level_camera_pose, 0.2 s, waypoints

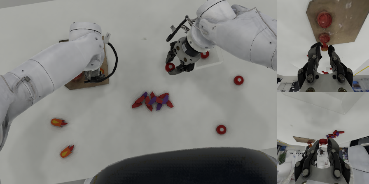R 101 1011 257, -39 89 -23, 52 0 -86, 28. L -131 1028 247, -3 100 0, 0 0 100, 21. Camera 1088, 0 98 17, 100 0 0
R525753314461589477552500414028 L467757312497600500500500600021

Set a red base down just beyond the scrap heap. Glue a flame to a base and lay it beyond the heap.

R525753314460589476551500414000 L482757310514599502491499600000
